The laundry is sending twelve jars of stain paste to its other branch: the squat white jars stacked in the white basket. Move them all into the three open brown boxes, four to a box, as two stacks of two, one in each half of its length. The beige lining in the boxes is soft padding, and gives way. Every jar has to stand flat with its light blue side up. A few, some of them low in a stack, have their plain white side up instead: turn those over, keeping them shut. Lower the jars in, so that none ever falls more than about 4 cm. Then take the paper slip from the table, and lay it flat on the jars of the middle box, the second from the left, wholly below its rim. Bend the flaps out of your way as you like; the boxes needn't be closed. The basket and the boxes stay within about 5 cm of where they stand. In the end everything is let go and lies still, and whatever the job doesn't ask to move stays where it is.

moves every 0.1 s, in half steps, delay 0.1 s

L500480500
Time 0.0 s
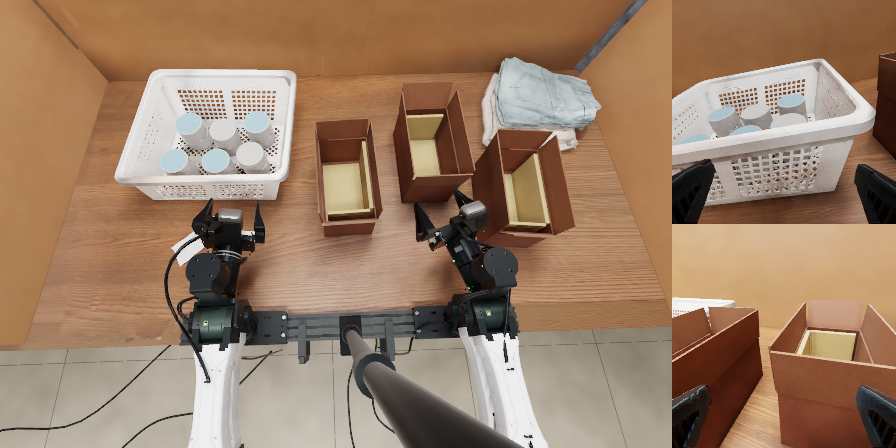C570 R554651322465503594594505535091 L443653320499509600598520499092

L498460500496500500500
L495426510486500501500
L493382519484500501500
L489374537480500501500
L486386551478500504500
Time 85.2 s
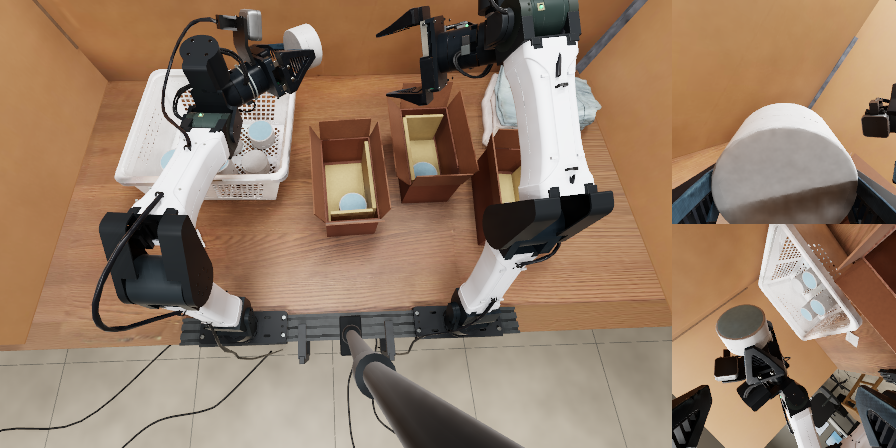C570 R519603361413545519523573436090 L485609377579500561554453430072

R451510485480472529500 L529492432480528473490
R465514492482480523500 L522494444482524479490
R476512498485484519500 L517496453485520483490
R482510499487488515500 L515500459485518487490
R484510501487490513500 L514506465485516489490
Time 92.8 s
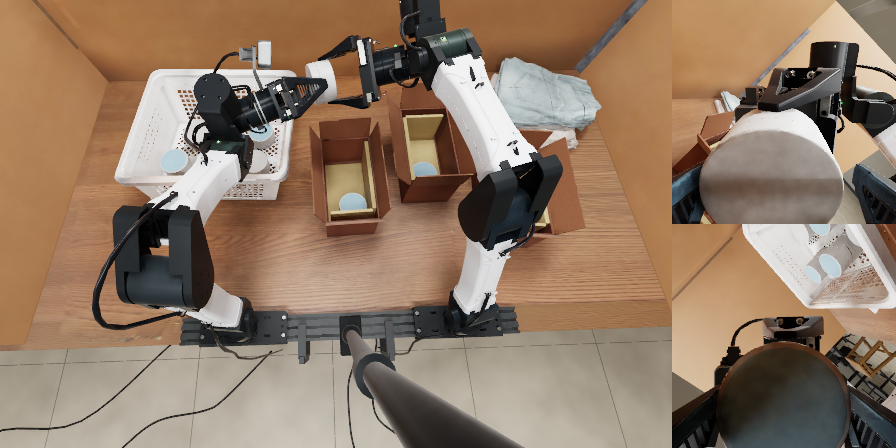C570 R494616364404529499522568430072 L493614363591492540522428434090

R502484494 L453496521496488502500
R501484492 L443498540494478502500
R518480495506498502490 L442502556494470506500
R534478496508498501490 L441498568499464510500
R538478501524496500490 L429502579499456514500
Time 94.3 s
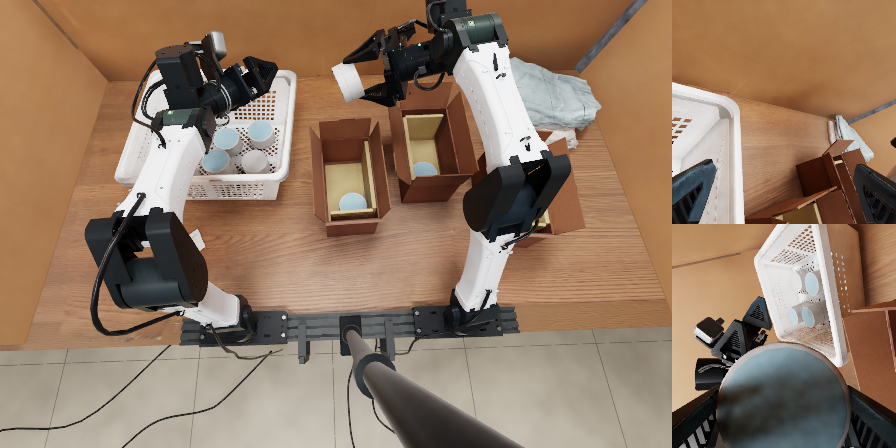C570 R508620370410543510539588474072 L459629382552535578574436480090

R541506519559484480490 L405542511481474547500
R539506519559482480490 L406542501479478548500
R539506517559480478490 L407540493477482548500
R541506517557480478490 L409540484475486546500
R543504517559478478490 L410540478473488546500
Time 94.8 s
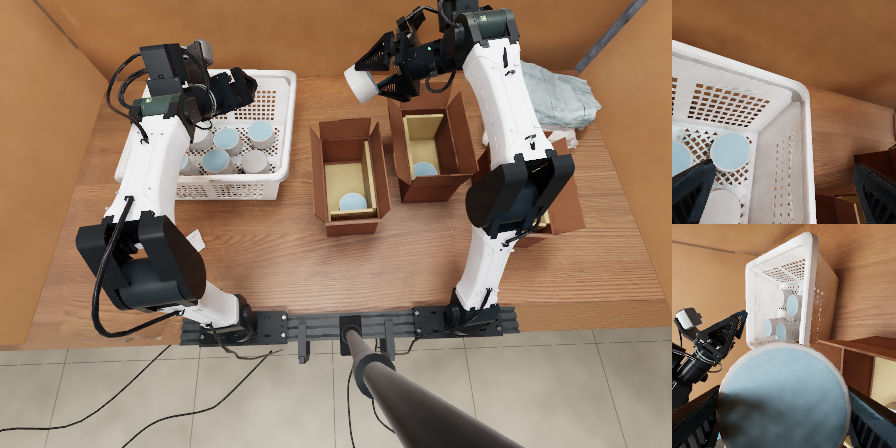C570 R515623374415551516552585506072 L444636377529560575590457499090

R543502515556478476490 L414540472469492544500
R543504513554476476490 L416542468467494542500
R543502513554474474490 L419546466465498541500
R543504513552474474490 L423550463463500539500
R545502513552472474490 L429556463460502535500
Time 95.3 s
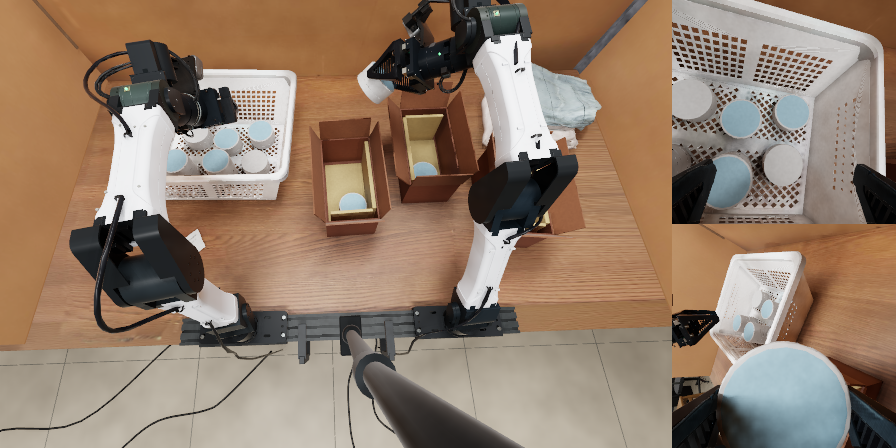C570 R522625376421558521561570537072 L431643367510580559598481509090

R545500511550472472490 L433558461458504531500
R545498509550470472490 L442562468464504527500
R543496509548472475490 L448560478473504520500
R533494508537478481490 L463546487481502513500
R534494506535476480490 L473550488484500507500
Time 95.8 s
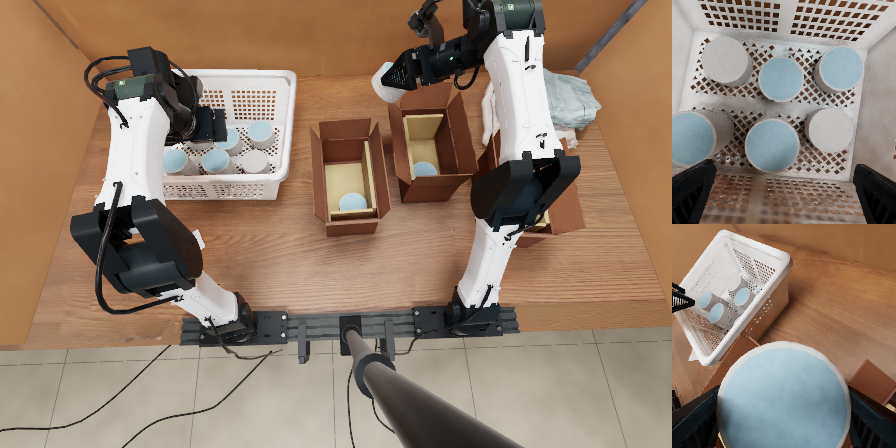C570 R530626378428565525563546563072 L422651360498591541600498507090

R536492503537474477490 L481556489486498505500
R540492505538472475490 L485554491486496501500
R540492505537474477490 L487546489486496501500
R534492504533476480490 L487538493488496501500
R524494502523482486490 L487536493488496499500
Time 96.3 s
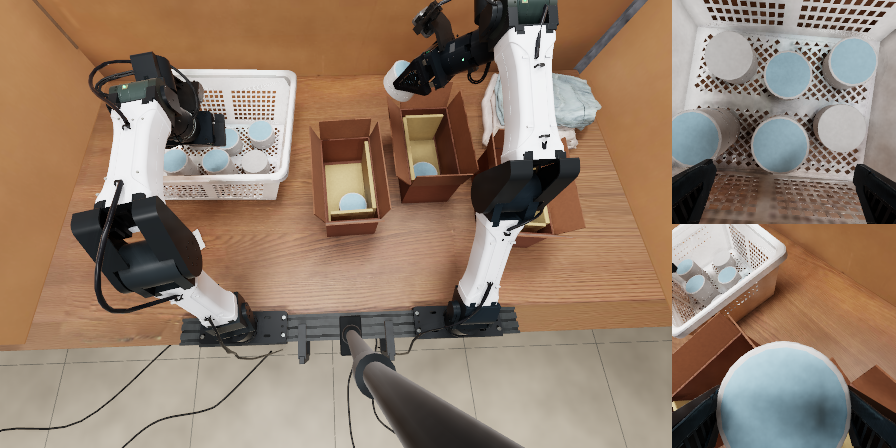C570 R535626379434570527557524579072 L421654359497592539600501506090

R520494501519484489490 L489536493488496499500
R522494500517484489490 L489536493488496499500
R524494498519484489490 L489536493488496499500
R526494502521484488490 L489536493488496499500
R522494498515486491490 L489536493488496499500
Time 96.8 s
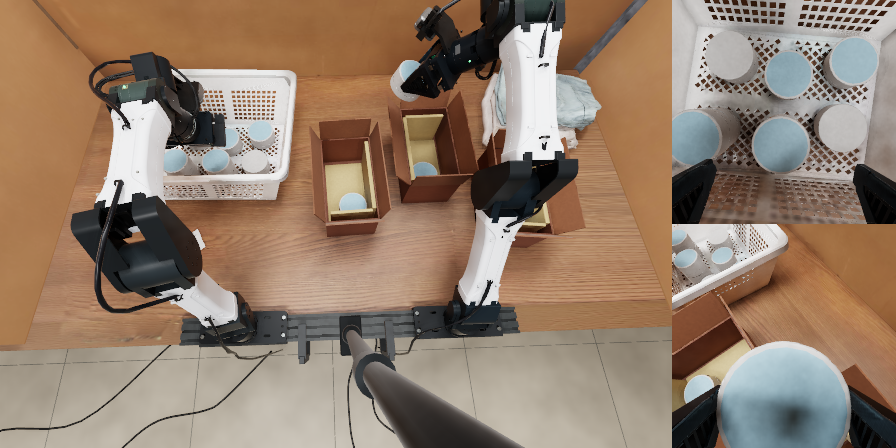C570 R539626379437573528550510586072 L421654359496592539600501506090

R516494497510490495490 L489530493490496499500
R510492499508494497490 L493518492494498500500
R506494500 L498508494
R506494500 L500504496
R506494500
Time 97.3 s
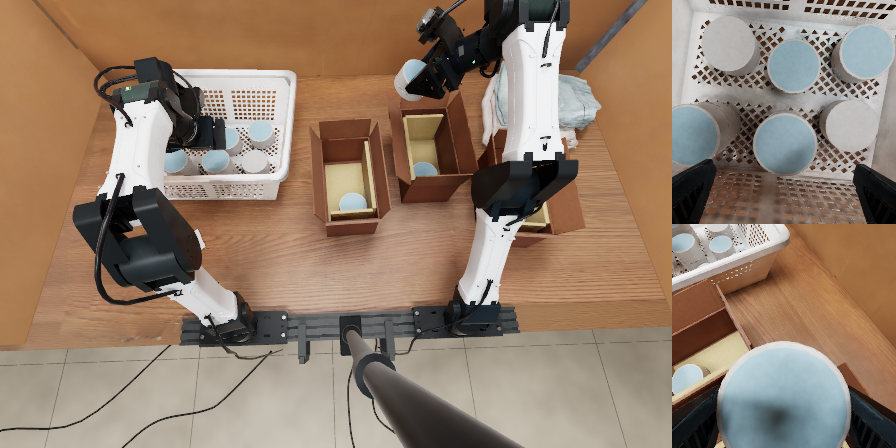C570 R540626379439574528546504589072 L420658359496593535600502507090

R504492500
R504494498
R504494498
R504494496
R504494496
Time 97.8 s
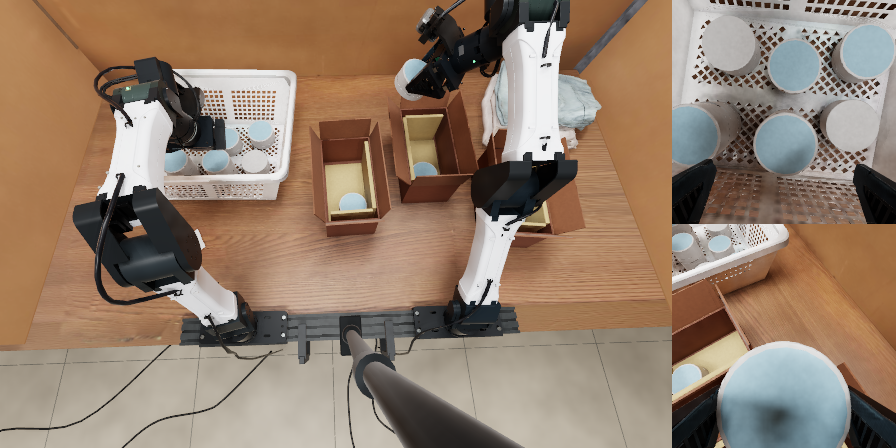C570 R540626379439574529546504589072 L420658359496594535600502507090

R504494498
R504494496
R504494498
R518496495512490495490
R530496496521480486490
R540496493529472478490
R545488491534468474490
R545496491534464472490
R545506489532460470490
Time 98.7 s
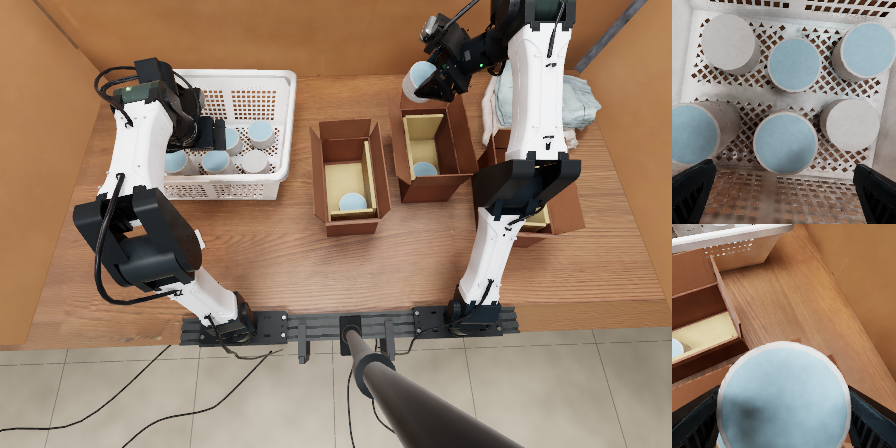C570 R545628379443577529534489593072 L420659358496594535600502507090

R547522483526458470490
R545532479518460471490
R537520479516468477490
R527506484515472483490
R521502484511478487490
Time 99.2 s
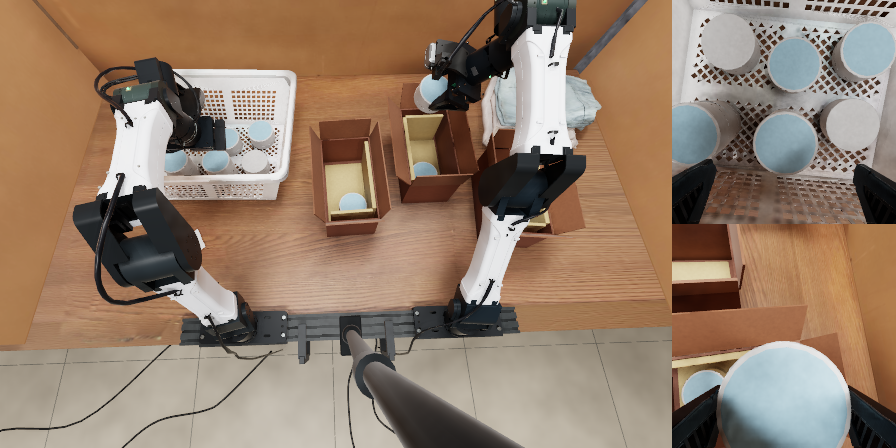C570 R552636379450583525509477597072 L420659358496594535600502507090

R519500487509482489490
R517504489507486491490
R517508489504488494490
R514506493502492496490
R512504497
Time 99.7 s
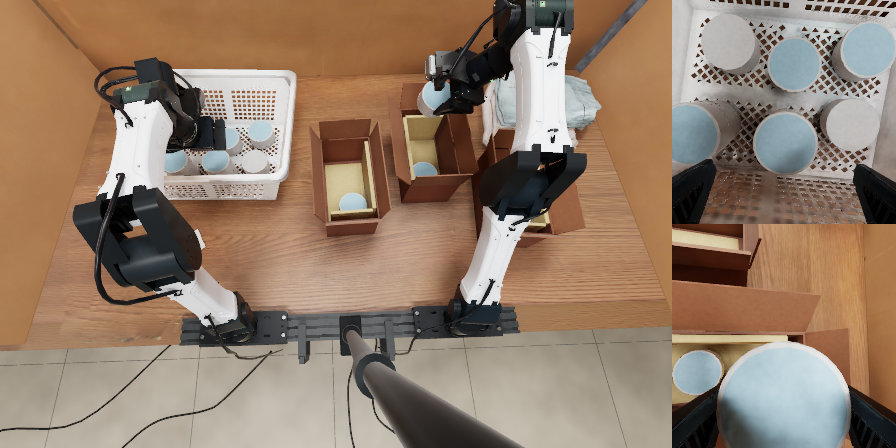C570 R554639378454586523497473596072 L420659358496594535600502507090

R508508499498496498490
R508510501
R506508502
R506502500
R506494496
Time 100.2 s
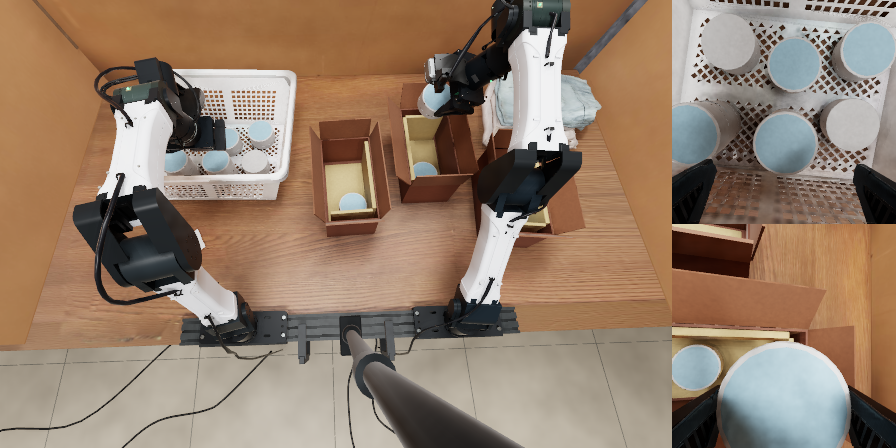C570 R555641379455587521494474596072 L420659358496594535600502507090

R504494496
R504494496
R504494496
R504494496
R504494496
R504494496
R504494496
R504494496
R504494496
R504494496
R504514498496502498490 L498522498498500498500
R502534498492502495490 L498542496496500498500
R502564496483504491490 L498566496494500498500
R499582492475504490490 L496580498492500499500
R499590492471504490490 L496580498492500497500
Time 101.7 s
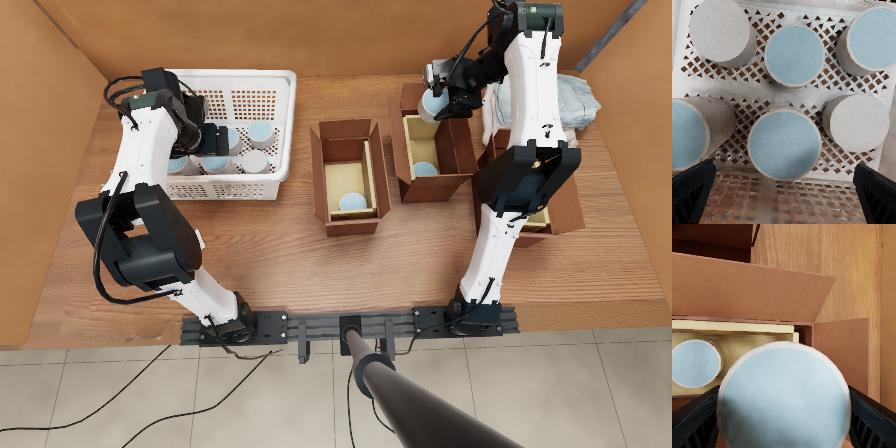C570 R556647379457589518494477597072 L420665357496594533600501507090

R495598492467502492490 L496572498492500497500
R493606490468502494490 L494548500
R495604492472502496490 L494532502
R495594490478502498490 L494518504
R493588492484502497490 L496512504
